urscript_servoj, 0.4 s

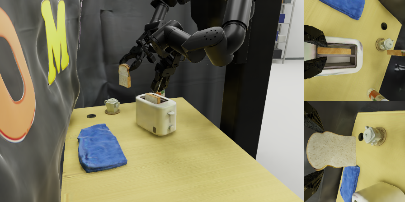R joints 22 -89 26 -129 111 2 23, 382 -267 266, 71 30 -64, -39 92 0, 89. L joints -40 37 -66 -127 83 76 37, 256 -9 214, 15 -39 -91, -92 -39 1, 26. Camera 613 1130 618, -26 -90 -36, -96 28 0
servoj([0.3778, -1.5517, 0.4464, -2.2541, 1.9363, 0.0304, 0.3960]) # right
rq_move(16) # right
servoj([-0.7051, 0.6459, -1.1527, -2.2117, 1.4558, 1.3204, 0.6494]) # left
rq_move(184) # left

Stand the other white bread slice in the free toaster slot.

rq_move(20) # right
servoj([-0.7849, 0.6832, -1.1835, -2.2437, 1.5901, 1.2881, 0.7273]) # left
rq_move(183) # left
